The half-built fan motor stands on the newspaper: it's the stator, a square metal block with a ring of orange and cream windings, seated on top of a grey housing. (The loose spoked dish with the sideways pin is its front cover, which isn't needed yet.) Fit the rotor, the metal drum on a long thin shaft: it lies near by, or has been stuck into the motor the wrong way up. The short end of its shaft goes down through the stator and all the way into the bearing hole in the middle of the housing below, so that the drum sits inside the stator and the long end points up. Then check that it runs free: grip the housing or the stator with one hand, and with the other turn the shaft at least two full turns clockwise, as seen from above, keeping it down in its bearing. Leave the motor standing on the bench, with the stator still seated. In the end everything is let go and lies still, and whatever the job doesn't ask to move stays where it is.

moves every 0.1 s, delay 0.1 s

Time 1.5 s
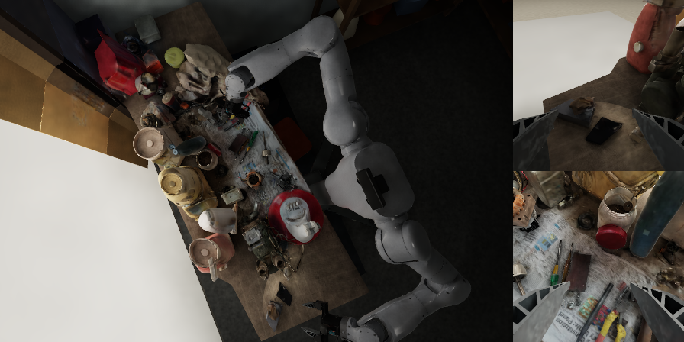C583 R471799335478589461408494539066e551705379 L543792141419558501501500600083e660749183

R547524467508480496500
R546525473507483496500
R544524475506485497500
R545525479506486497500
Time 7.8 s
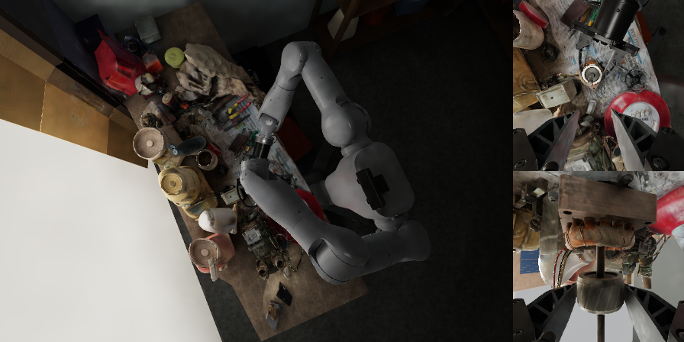C583 R496805276476522405597500476044e537726374 L499769272500600501599500513035e549677219

R499499498 L494509518
R499499499 L500504506
R499498499
R499498499
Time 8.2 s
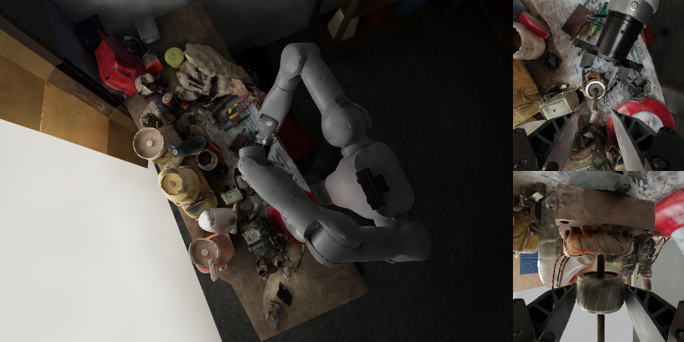C583 R496805275477521405597500476044e537727374 L497772279499600500599501512035e547680227

R499499499
R499499499
R499498499
R499498499
R499498499
R499498499
R499498499
R499499499
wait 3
L500508497501500500500
L500516495502500499500
L501520496501501499487
L500519498501501500487
L501518500500500500493
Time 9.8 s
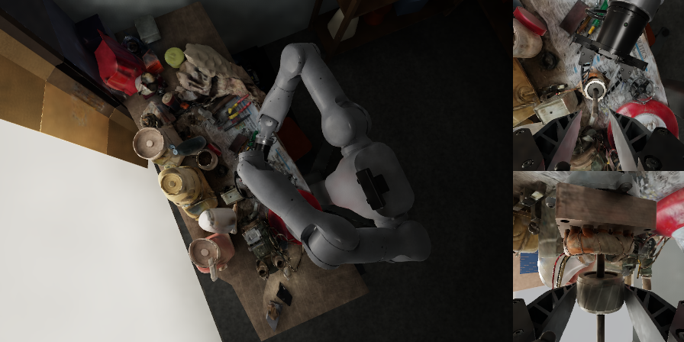C583 R496805275476521405597500476044e537727374 L497778277500600502599500512024e545683225

L501518500
L501511501500500500477
L500504501500501500477
L500500501500501500490
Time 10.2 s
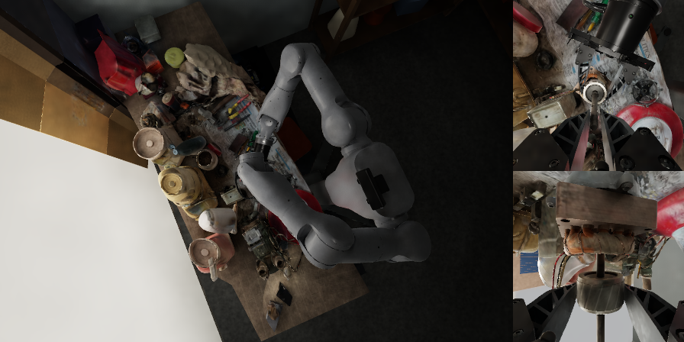C583 R496805275476521405597500476044e537727374 L497783277500600502599500513009e544685225

L501500501501500499494
L501501501501500500494
L501501501500500500494
hold
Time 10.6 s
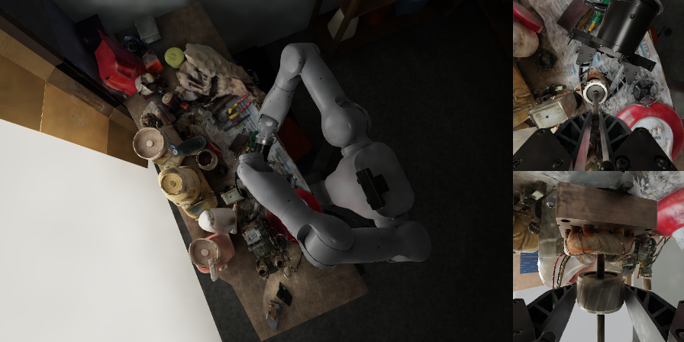C583 R496805275476521405597500476044e537727374 L496783277500600502599500513008e544686225

hold
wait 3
R500499500500500500514
R500499499500500500513
R500500499500500500511
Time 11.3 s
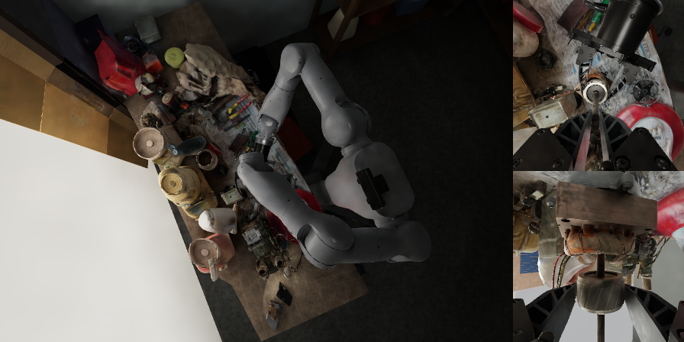C583 R496804275476520405597500476054e537727374 L497783277500600502599500512008e544686225

R501502501
R501503501
R501503501
R501502501
R503508507508507496527
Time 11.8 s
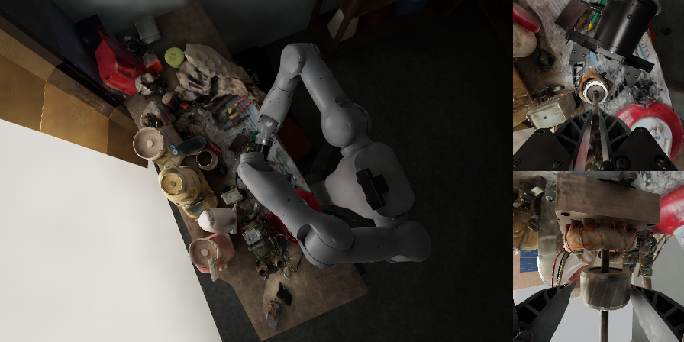C583 R496804275476520405597500476055e537727374 L497783277500600502599500512008e544686225

R506513512516513493527
R511514515518514492515
R511513515518514492500
R510514512517512492500 L498504499
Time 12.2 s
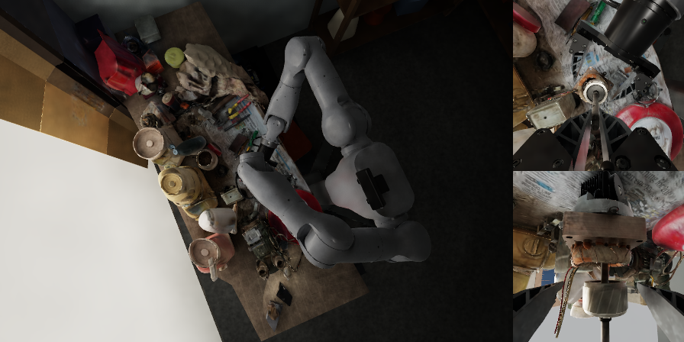C583 R496809279463542417591499459081e540721376 L497783277500600502599500512008e544686225

R508514510515511493500 L497509497498500500494
R502515502508506496500 L498508497
R500517495 L501504499
R497521493 L501502500
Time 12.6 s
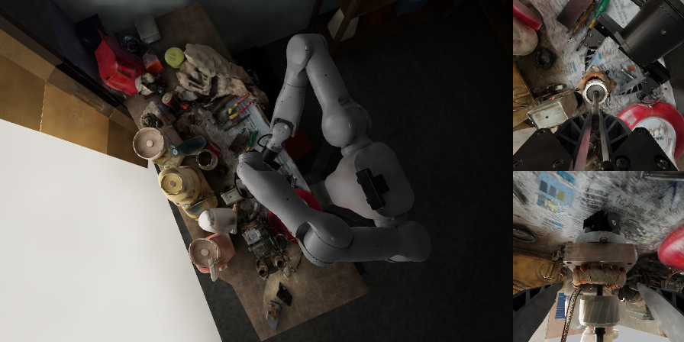C583 R498814281457557430585500448082e541720376 L496785277500600500599500513008e544687226

R497523492 L501502499
R500516496 L501502499
R503508500 L502502500
R503504502 L502502500
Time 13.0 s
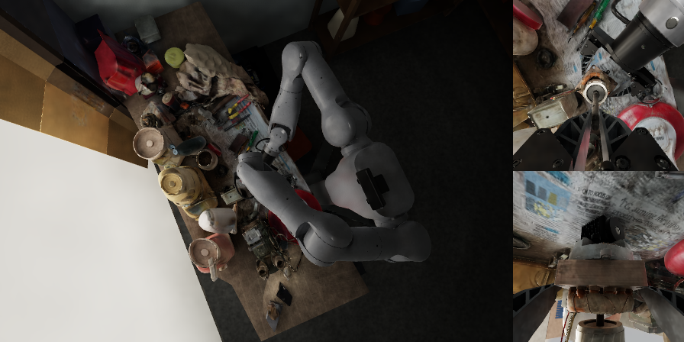C583 R496820278457557430585500448082e538726374 L496785277500600500599500513008e544687226

R503504502 L502502500
R503504502 L502502500
R503504502 L502502500
R503504502
R503504503
R502502502
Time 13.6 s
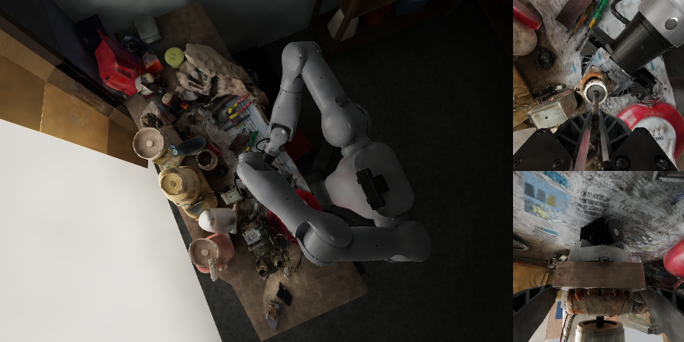C583 R497821278457557430585500448082e538726374 L496785277500600500599500512008e543687226

R501501501
R500501501
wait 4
L500502500
L499505500
L499505500
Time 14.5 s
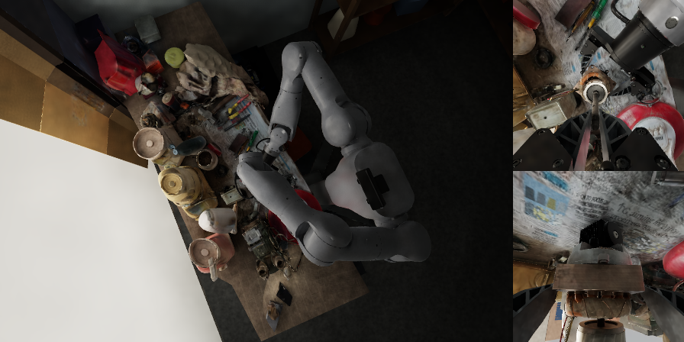C583 R497821278457557430585500448082e538726374 L496786277500600500599500512008e543687226

L498504500
L498505500
L498504500
L498504500
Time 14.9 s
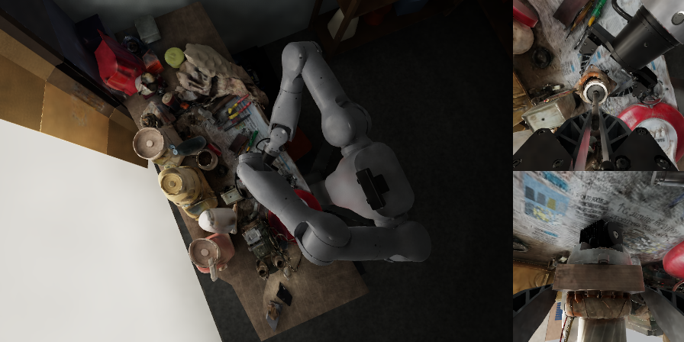C583 R497821278457557430585500448082e538726374 L496788276501600500599499513008e543689227

L498505501
L499505501
L499504501
L498505500
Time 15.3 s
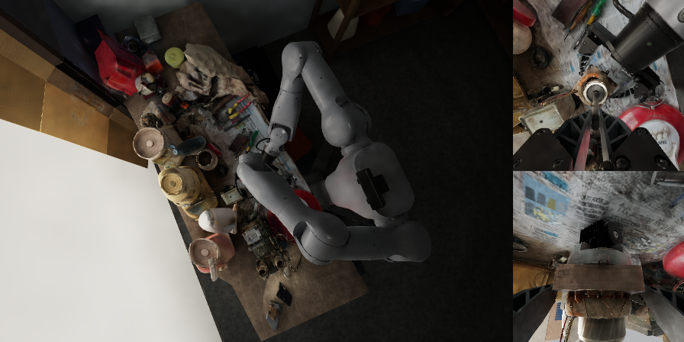C583 R497821278457557430585500448082e538726374 L496790277500600500599500513008e542690227

L498504500
L499502500
hold
hold
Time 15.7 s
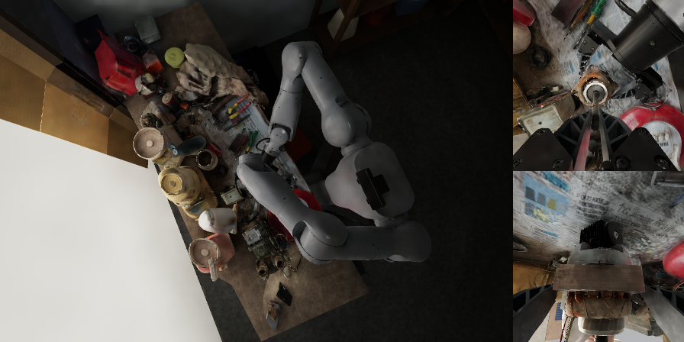C583 R497821278457557430585500448082e538726374 L496791277500600500599500513008e542691227

hold
L498500500
L498501501
L498501501
L499502500
L499502500
L499503500
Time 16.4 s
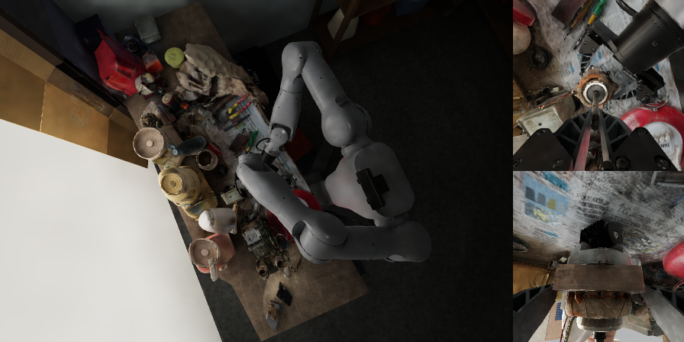C583 R497821278457557430585500448082e538726374 L496792277500600500599500513008e542691227

L499504500
L499505500
L500505500
L500505500
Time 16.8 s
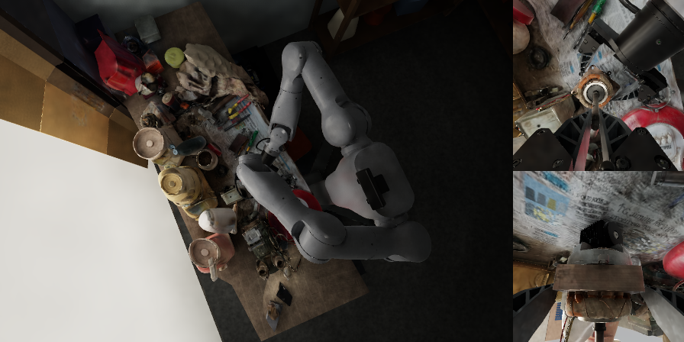C583 R497821278457557430585500448082e538726374 L496794277500600500599500513008e541693227

L499506500
L500506500
L500506500
L499506500
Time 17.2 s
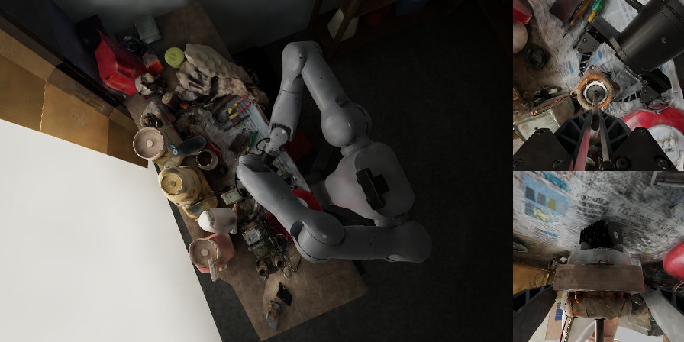C583 R497821278457557430585500448082e538726374 L496796277500600500599500513008e541694227

L500506500
L500505500
L500505500
L499504500
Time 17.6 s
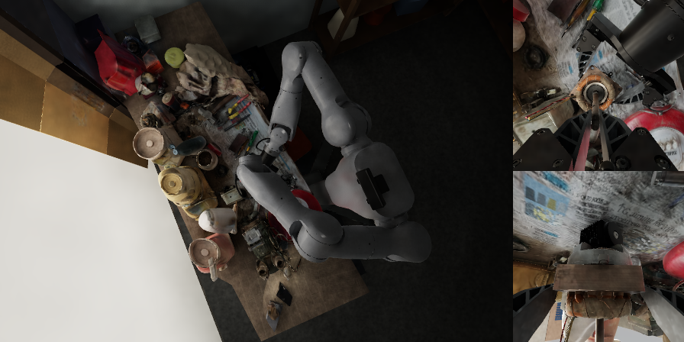C583 R497821278457557430585500448082e538726374 L496798277500600500599500513008e540695227

L499503500
hold
L500500500
hold
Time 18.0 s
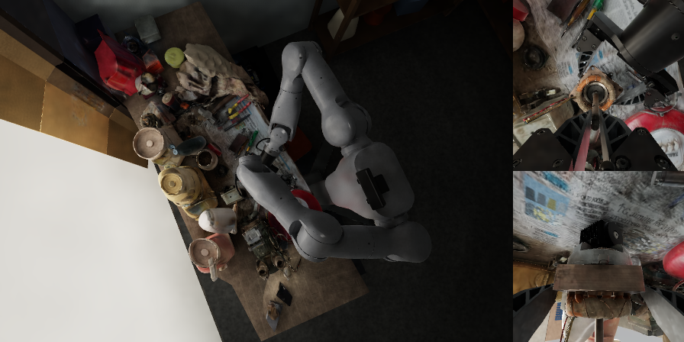C583 R497821278457557430585500448082e538726374 L495799277500600500599500513008e540696227

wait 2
R500500500500500500460 L500500501
R500500500500500500460 L500500502
R501500500500500500460 L500500501500513500494
R501500500500500500460 L500500501500526500494
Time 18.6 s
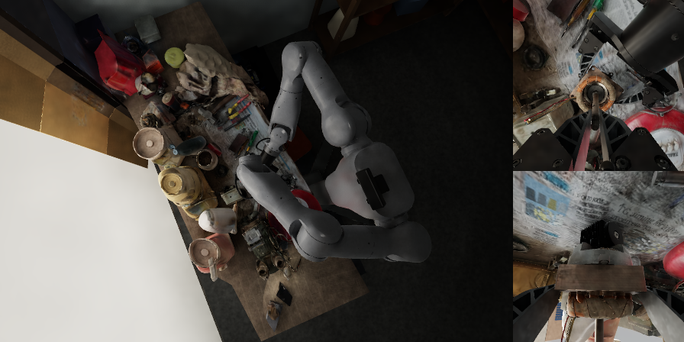C583 R497821279457557430585500448075e538726374 L495799277500600500600500509008e540696228

R500500500500500500460 L500500500500536500494
L501500500500543500494e500500499
L501500499499545500494e498503495
L501500500500545499494
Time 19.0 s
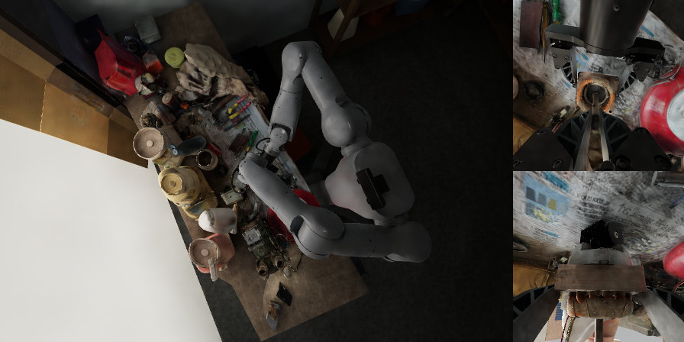C583 R497821279457557430585500448075e538726374 L495799277499600500588500453008e541694230

L501500500500545499494
L501500499500544500494
L502500499500545500494e498505490
L502500499499545500494e496508487
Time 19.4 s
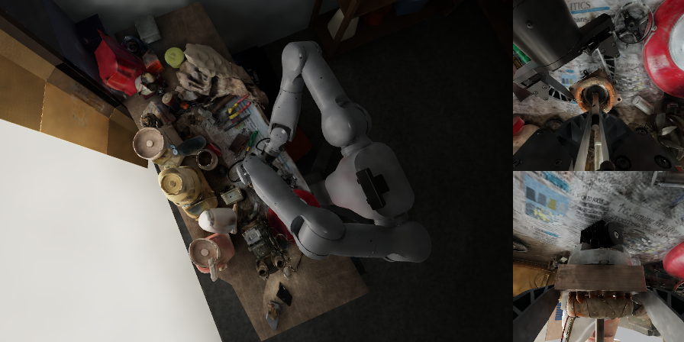C583 R497821279457557430585500448075e538726374 L495799277499600500529500404008e541694229

L502500499500544499494
L502500499500545499494
L501500499500533499494
L501500498500521499494e497509489
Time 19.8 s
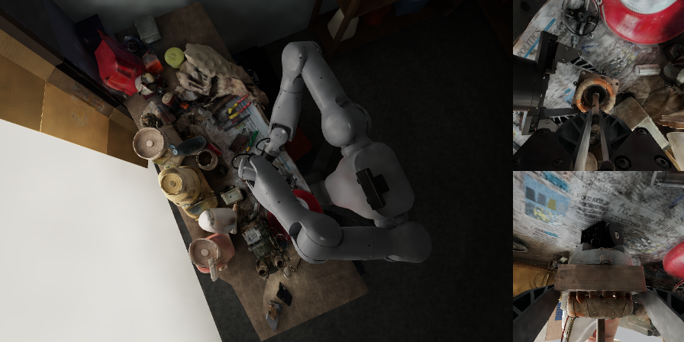C583 R497821279457557430585500448075e538726374 L495799277499600500473500404008e540696226

L500500498500510500514e497508491
L501501499500502500508
L501500500500487500517
L500500500500474500512
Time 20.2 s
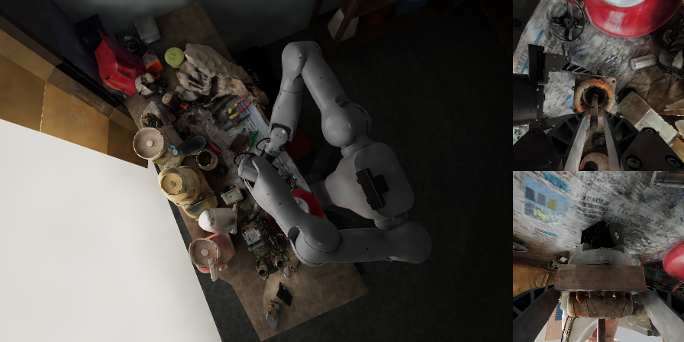C583 R497821278457557430585500448075e538726374 L496799277500600501464501407018e539698224

L498500497499462500507
L498500498499453500500
L498499498499451500500e498507497
L499500499499451500500e497509494
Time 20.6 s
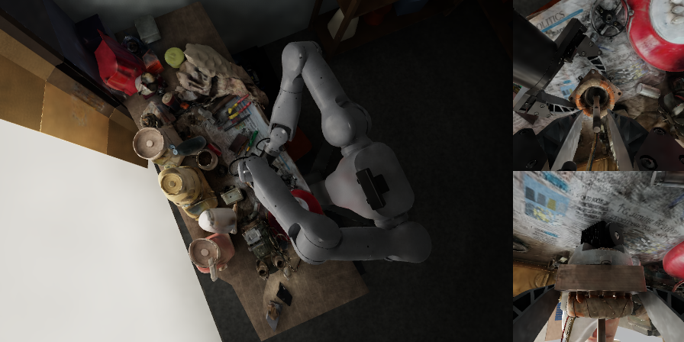C583 R497821278457557430585500448075e538726374 L495799277500600500524500403027e540697225

L501500502501450500500
L501500501501450500500
L500499500500451500500
L499499500500451500500
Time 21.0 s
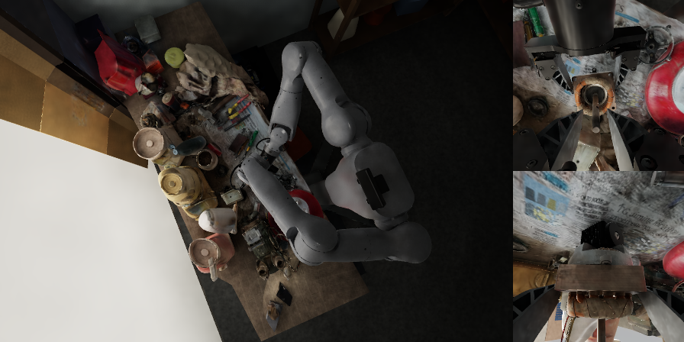C583 R497821278457557430585500448075e538726374 L496799277500600499584500446027e539701223

L500499501501450500500
L500500501501450500500
L501500502502463499500
L502500503502475499500e503481511
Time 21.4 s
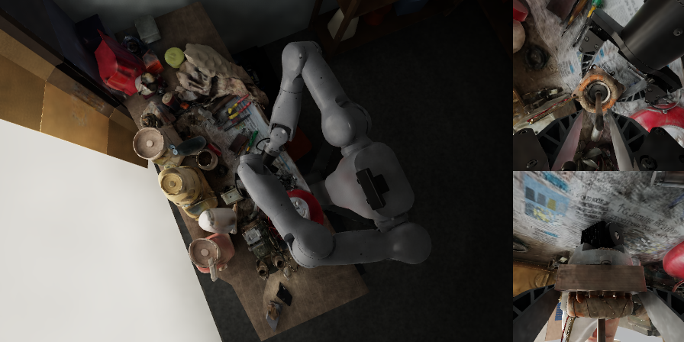C583 R497821278457557430585500448075e538726374 L496799277500600500599500515027e538705220

L497500496498488501474e504480513
L496499495497497502474
L498499497499499501487
L499499499500500500493
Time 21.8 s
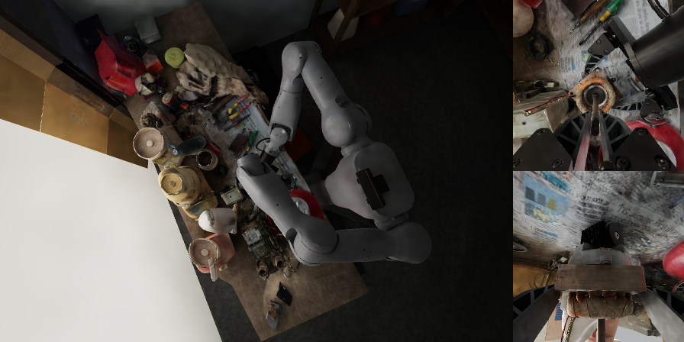C583 R497821278457557430585500448075e538726374 L496799277500600500595500531008e538701223

L499499499500500500494
L499499499500500500494
L499499499500512500493
L499499499500524500493
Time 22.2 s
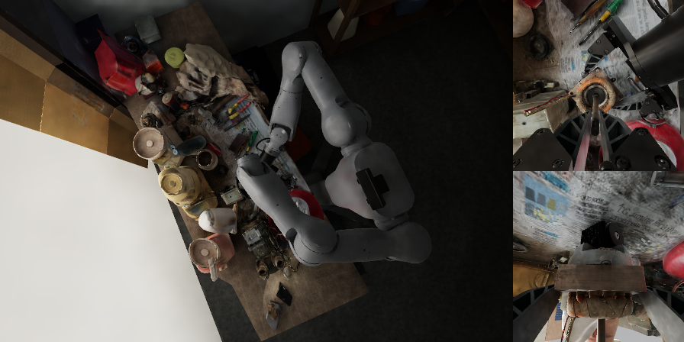C583 R497821278457557430585500448075e538726374 L496799277500600500596500527008e539701223

L500499499499534501493
L500499499499540501494
L500499499499542500494
L500499499499542500494
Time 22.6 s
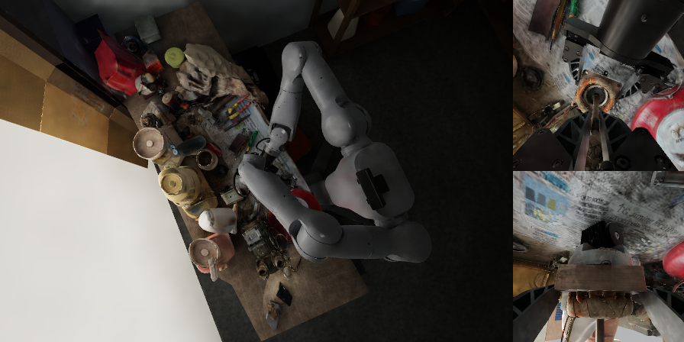C583 R497821279457557430585500448075e538726374 L496799277500600501597500475008e540696227

L499499499499542500494
L500499499500543500494e498504493
L500499499500542500494e497506489
L500499499501541499494
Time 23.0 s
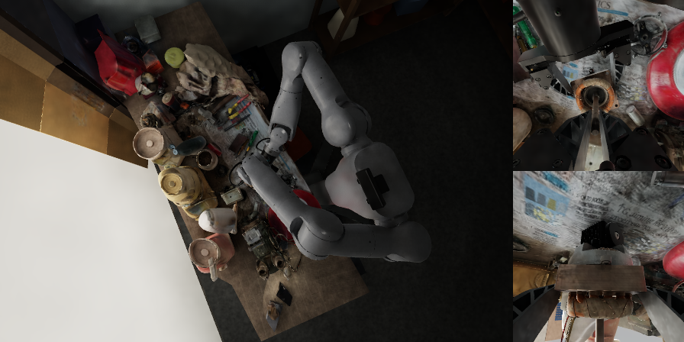C583 R497821278457557430585500448075e538726374 L495799277499600500561500421008e541695229

L500499499500542500494
L500499499500541500493
L500499499500541500494e498506490
L500499499500542500494e496510487
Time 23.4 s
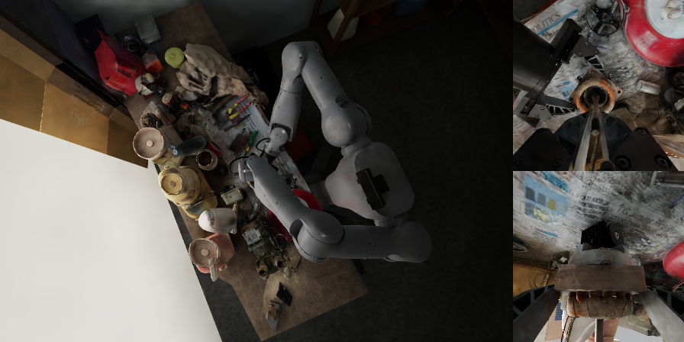C583 R497821278457557430585500448075e538726374 L495799277500600500493500400008e540696226

L501500499500531499494
L500499499500520500494
L500499499500510500494
hold
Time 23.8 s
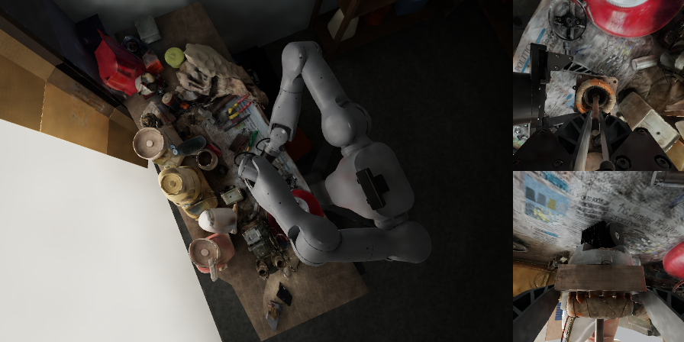C583 R497821279457557430585500448075e538726374 L495799277500600500461500408008e539698224

hold
hold
L499500499500500500514
L499500499500500500507
L499500500500487500517
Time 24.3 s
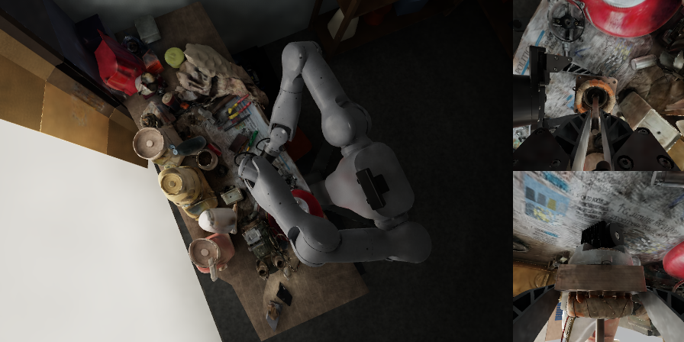C583 R497821279457557430585500448075e538726374 L496799277500600500459500409013e539698223

L500500500500473500512
L498500498499461501507
L498500498499453501500
L499501498499451500500e497509497
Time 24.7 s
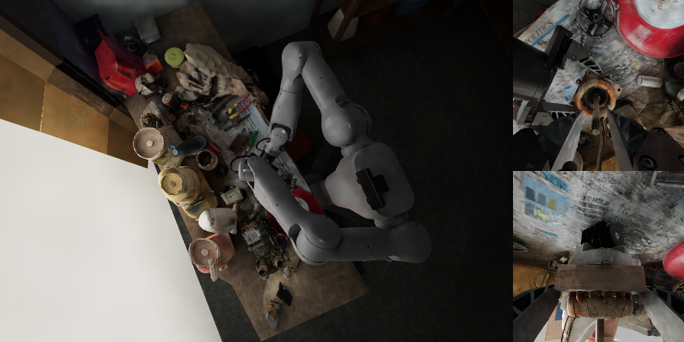C583 R497821279457557430585500448075e538726374 L496799277500600501515501401026e540697225

L499501499499451500500e497511495
L501500503501451499500
L500500502501451500500
L500500501500450500500
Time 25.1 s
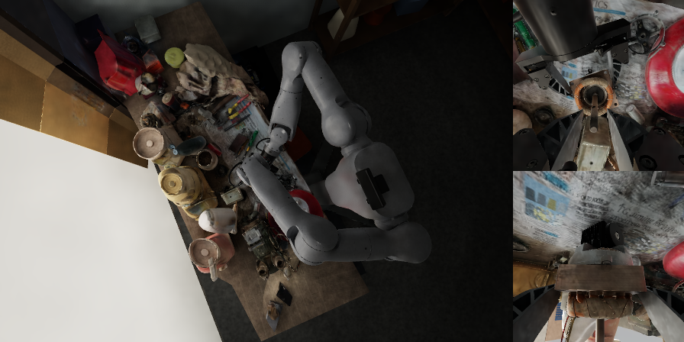C583 R497821279457557430585500448075e538726374 L495799277500600500572500431026e539700224

L500500501500450500500
L499500501501450500500
L500500501501450500500
L501500501501463500500
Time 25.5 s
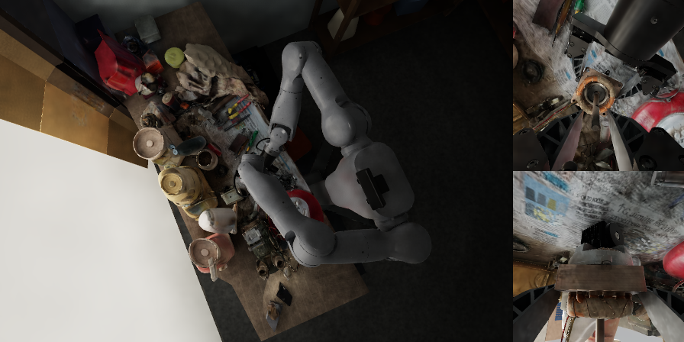C583 R497821279457557430585500448075e538726374 L495799277499600499600501500026e538703221

L502501503501475499500e504481513
L498500496498488501474
L496500494497497502474
L500500497499499500487e501496503
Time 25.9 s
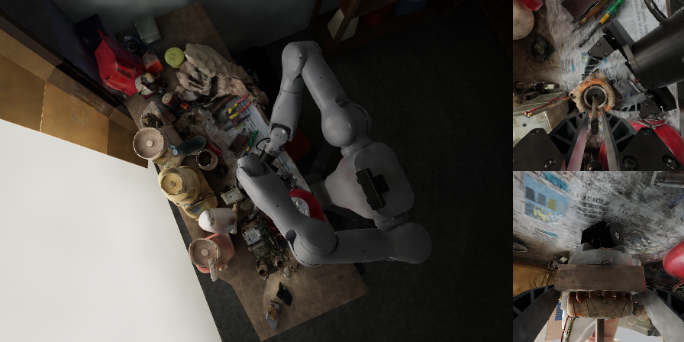C583 R497821279457557430585500448075e538726374 L496799278500600501595500531011e538702222

L500500498499500500493e501496504
L500500498498500500493
L500500498499500500493
L500500498499512500493
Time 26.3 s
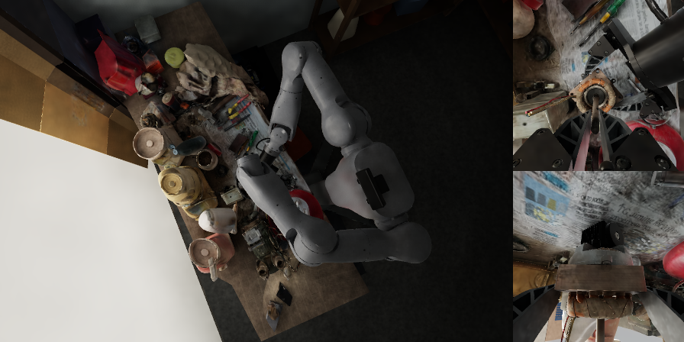C583 R497821279457557430585500448075e538726374 L496799278500600501595500531008e539701223

L500500498499524500493
L500500498499534501493
L500500497499540501493
L500500497498542501493
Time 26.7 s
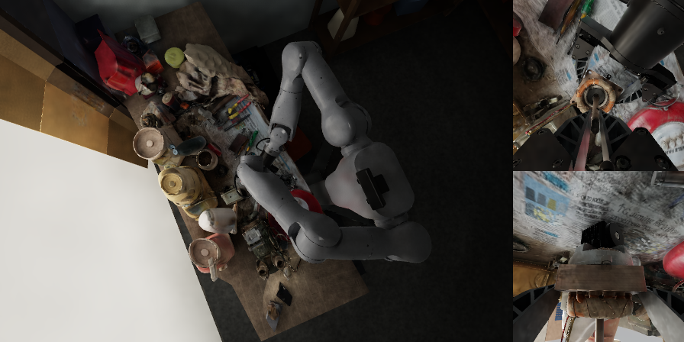C583 R497821279457557430585500448075e538726374 L495799278500600502600500491008e540697226

L499500498498543500493
L499500498499543500493
L499500498499542501493e498504493
L500500498499541501493e497506490
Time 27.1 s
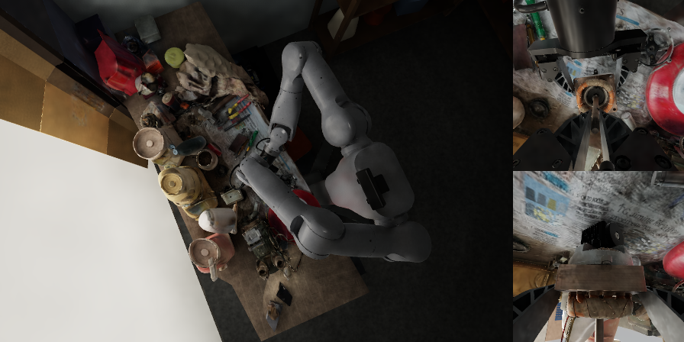C583 R497821279457557430585500448075e538726374 L496799278500600500567500425008e541694229

L500500499500540500493
L500500499500542500493
L500500499500542500493
L500500499500541500493e498506491
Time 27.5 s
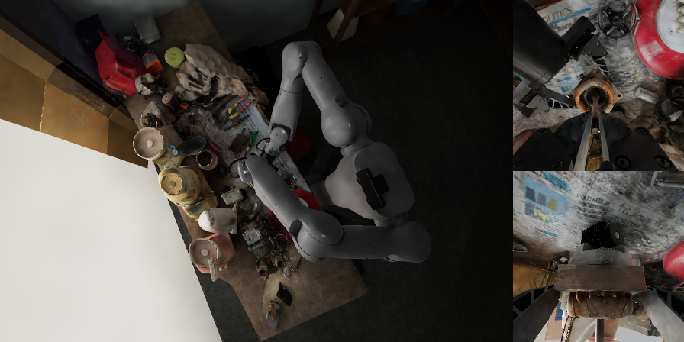C583 R497821279457557430585500448075e538726374 L496799277500600500517500401008e540695227

L499500499500541500493e496510487
L500500499500531500493
L500500499500520500493
L500501500500510500514
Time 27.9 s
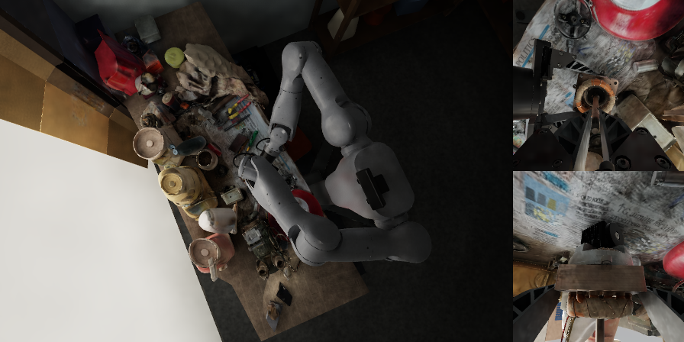C583 R497821279457557430585500448075e538726374 L495799277500600500465500406008e540697224

L500501499500502500507
L500501500500487500517
L500500500500474500512
L498500498499462500507
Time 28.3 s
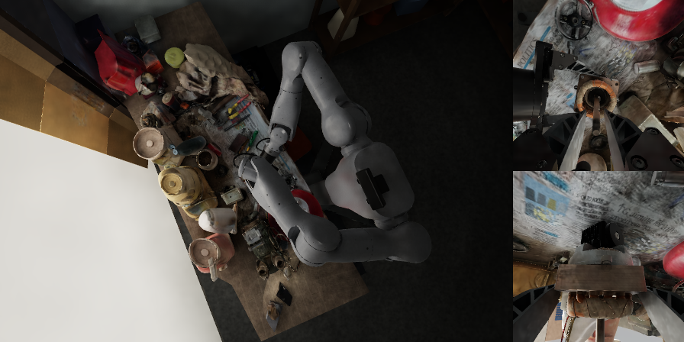C583 R497821279457557430585500448075e538726374 L496799277501600501473501404023e539698224

L498500498499452501500e499505499
L498500498499450501500e498508496
L502500503501451499500
L500500501501451500500
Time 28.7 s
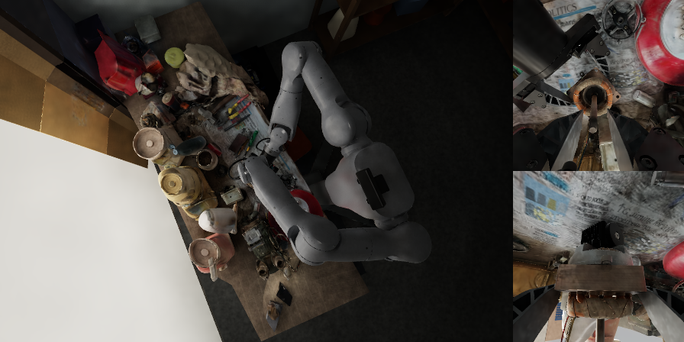C583 R497821279457557430585500448075e538726374 L496799277500600500542500409027e539699224

L500500501500450500500
L500500501500450500500
L499500502501450500500
L500501501501451500500
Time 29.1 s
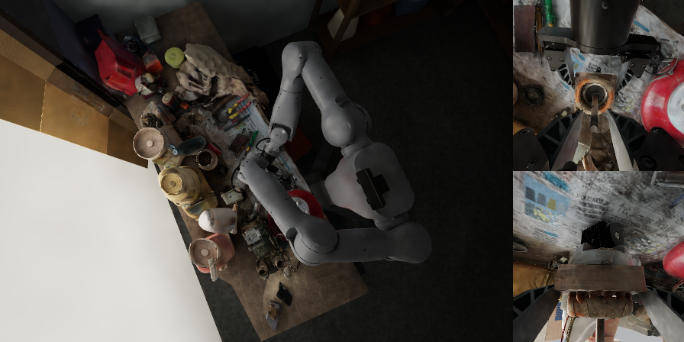C583 R497821279457557430585500448075e538726374 L496799277500600500596500472027e538702222

L500501500500451500500
L501500502501462500500
L501500503502474499500e504481512
L498500495498488501474
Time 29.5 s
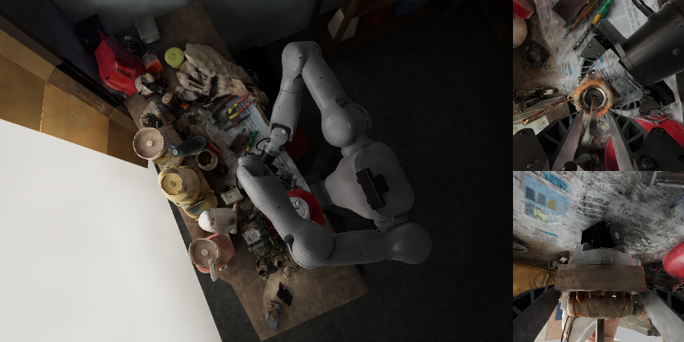C583 R497821279457557430585500448075e538726374 L496799278501600502597498525027e538705220

L495500494497497502474
L500500498499500500487
L500500498499500500493
L500500498499500500493
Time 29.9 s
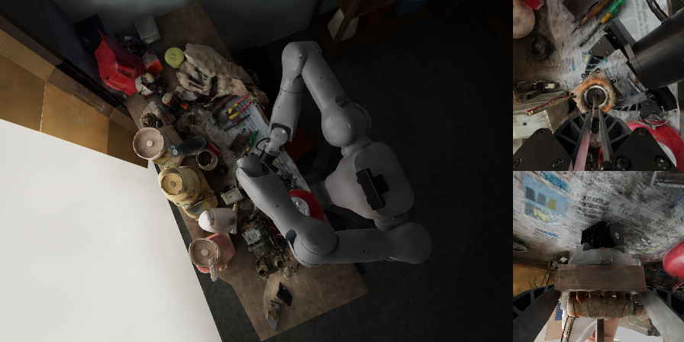C583 R497821279457557430585500448075e538726374 L495799278500600501595500531008e538701222

L500500498499500500493
L500500498499512500493
L500500498499524500493
L500500498498534501493e506482518
L500500498498541501493e505487515
